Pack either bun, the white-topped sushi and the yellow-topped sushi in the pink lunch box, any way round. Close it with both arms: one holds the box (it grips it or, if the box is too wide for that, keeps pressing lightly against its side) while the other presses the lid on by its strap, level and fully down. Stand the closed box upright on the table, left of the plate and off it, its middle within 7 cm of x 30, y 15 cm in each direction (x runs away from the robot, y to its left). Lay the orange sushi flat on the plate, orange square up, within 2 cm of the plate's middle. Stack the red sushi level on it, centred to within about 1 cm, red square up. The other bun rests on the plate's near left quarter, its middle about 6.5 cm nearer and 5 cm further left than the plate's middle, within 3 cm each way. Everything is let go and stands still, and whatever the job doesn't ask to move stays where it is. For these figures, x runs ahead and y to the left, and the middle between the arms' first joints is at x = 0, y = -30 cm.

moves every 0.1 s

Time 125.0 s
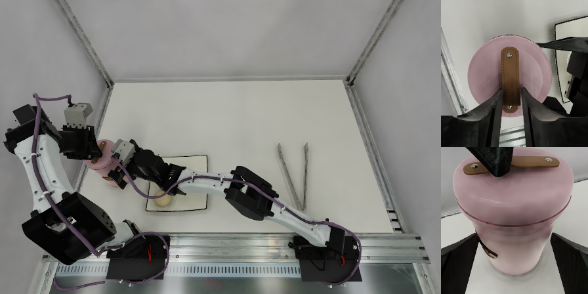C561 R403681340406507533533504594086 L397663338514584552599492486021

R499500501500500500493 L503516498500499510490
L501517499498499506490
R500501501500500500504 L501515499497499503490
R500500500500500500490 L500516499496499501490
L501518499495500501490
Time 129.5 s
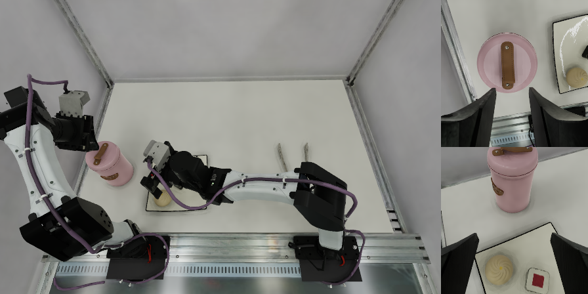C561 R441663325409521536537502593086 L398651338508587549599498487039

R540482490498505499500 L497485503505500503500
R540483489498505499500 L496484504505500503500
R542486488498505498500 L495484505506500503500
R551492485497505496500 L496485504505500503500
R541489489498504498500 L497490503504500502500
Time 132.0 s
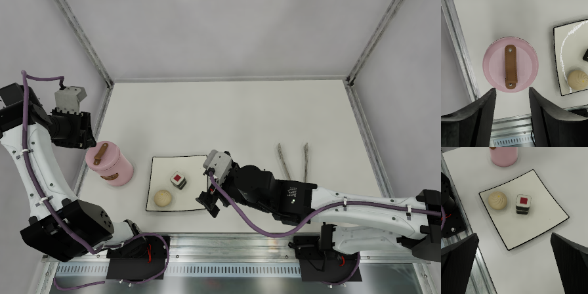C561 R484652310415533541544503590086 L398647339506585553599501487039

R509504501500503500500
R509503501500503500500
R507502501
R504499501
R502499501
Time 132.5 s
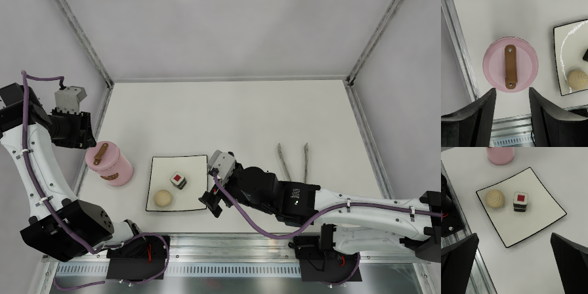C561 R486653311416533543546503589086 L398647339506585553599501487039

hold
hold
hold
hold
hold
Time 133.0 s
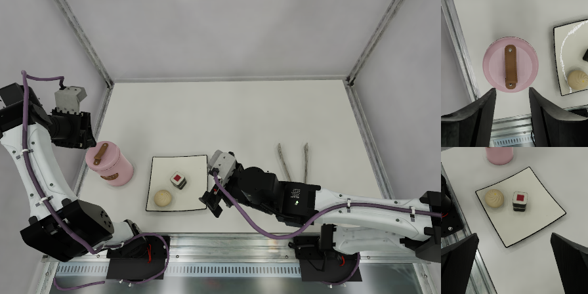C561 R486653311416533543547503588086 L398647339506585553599501487039

hold
hold
hold
hold
hold
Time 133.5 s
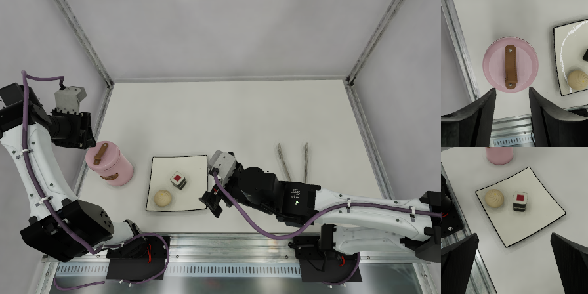C561 R486653311416533543547503588086 L398647339506585553599501487039

hold
hold
hold
hold
hold
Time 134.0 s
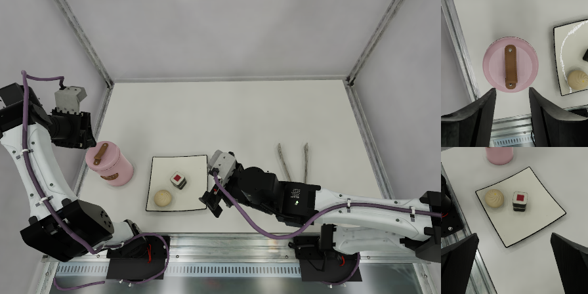C561 R486653311416533543547503588086 L398647339506585553599501487039

done
